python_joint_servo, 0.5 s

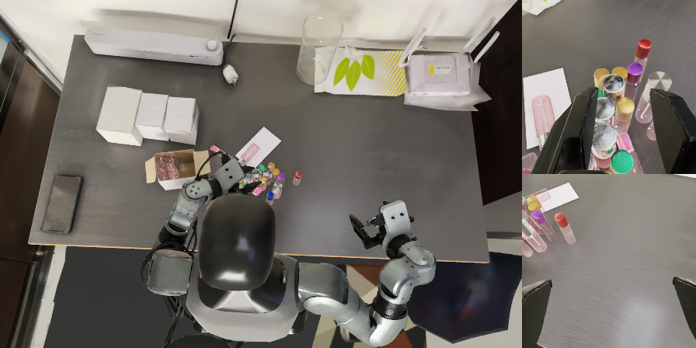R joints 10 -38 -66 -49 16 74 85, 174 -265 187, 71 38 -59, 42 -90 -8, 82. L joints -23 21 -9 -47 -7 68 -43, 253 5 128, 45 -79 -41, -86 -50 2, 35. Camera -27 -22 1052, 30 1 -95, 8 -100 1
right.servo_j([0.176, -0.655, -1.159, -0.852, 0.284, 1.299, 1.476])
right.gripper.move(0.082)
left.servo_j([-0.401, 0.374, -0.163, -0.817, -0.130, 1.194, -0.758])
left.gripper.move(0.035)

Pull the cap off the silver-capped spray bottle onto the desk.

left.servo_j([-0.477, 0.335, -0.350, -0.838, -0.102, 1.304, -0.686])
